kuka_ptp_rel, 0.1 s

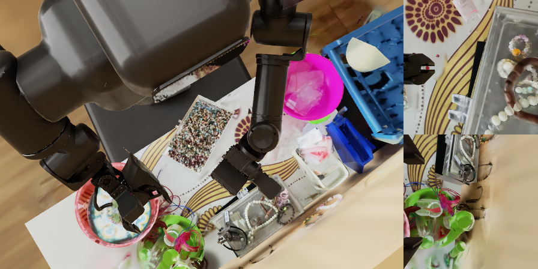R joints 52 -15 5 -116 -10 10 -1, 244 -214 184, 78 15 -60, 17 -99 -3, 105. L joints 1 13 -41 -79 88 34 66, 239 52 51, 0 -1 -100, 26 -97 1, 5. Camera 241 -74 1244, -12 8 -99, 55 84 0

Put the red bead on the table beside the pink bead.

L: PTP_REL {A1 -0.66, A2 -0.76, A3 -0.62, A4 2.81, A5 -1.10, A6 -0.58, A7 -2.15}
L: GRIP(0.0)
